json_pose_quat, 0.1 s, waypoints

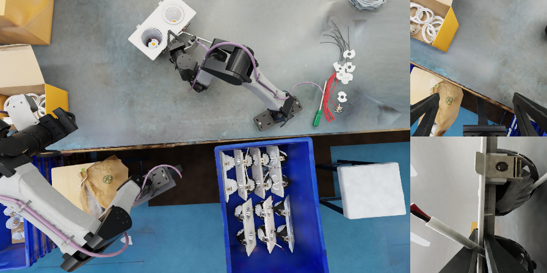R 488 -75 423, 99 -10 4, 4 1 -100, 5. L 274 358 634, 47 -1 -88, 2 -100 2, 90. Camera -2 0 1179, 8 0 -100, -48 -88 -4
{"right": {"position": [0.488, -0.075, 0.423], "rotation": [0.490, -0.461, 0.517, -0.530], "gripper": 0.005}, "left": {"position": [0.274, 0.358, 0.634], "rotation": [0.007, 0.970, 0.010, 0.244], "gripper": 0.090}}

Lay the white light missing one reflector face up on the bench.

{"right": {"position": [0.486, -0.075, 0.397], "rotation": [0.445, -0.506, 0.524, -0.521], "gripper": 0.000}}
